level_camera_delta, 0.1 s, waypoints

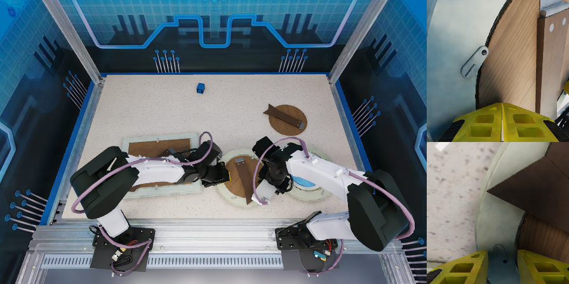R 202 811 278, 1 100 -1, -82 2 57, 23. L 47 813 308, 64 76 7, 76 -65 5, 0. Camera 844, 0 87 50, 100 0 0

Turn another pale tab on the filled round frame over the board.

R498502504500503500483 L486518496497497507500
